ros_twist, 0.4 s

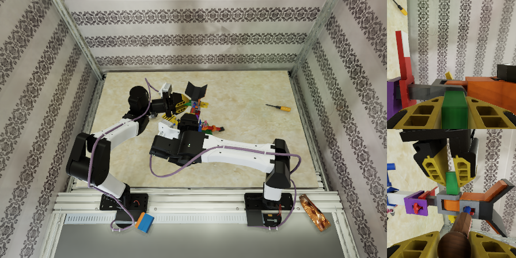R 228 16 316, 95 -9 -31, 30 -12 95, 26. L 326 36 282, 16 -99 -1, 6 0 100, 19. Camera -173 -11 966, 49 2 -87, 0 -100 -2

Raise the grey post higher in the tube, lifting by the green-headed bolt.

right_twist: {linear: {x: 0.017, y: 0.000, z: 0.000}, angular: {x: -0.01, y: 0.02, z: -0.04}}
right_gripper: {position: 0.000}
left_twist: {linear: {x: 0.000, y: 0.000, z: 0.000}, angular: {x: 0.00, y: 0.00, z: 0.00}}
left_gripper: {position: 0.000}
